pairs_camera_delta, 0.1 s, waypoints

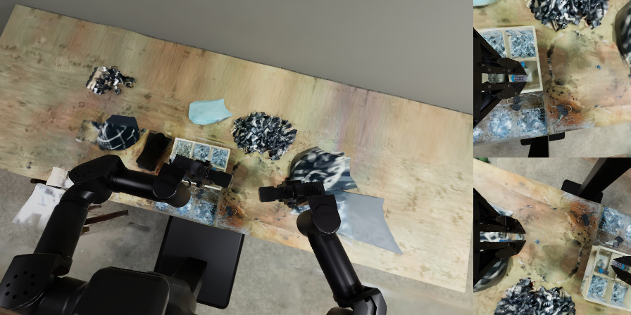R 167 139 963, -14 16 98, -7 -99 15, 14. L -104 83 1007, 17 22 96, -35 93 -15, 15. Camera 1086, 0 -17 -99

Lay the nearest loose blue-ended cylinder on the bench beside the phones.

R: position x=+0 y=+0 z=+0 rotation rx=+0.0 ry=-0.1 rz=+0.0 grip=-14 | L: position x=-43 y=+4 z=-3 rotation rx=+0.1 ry=-0.5 rz=-0.3 grip=-15
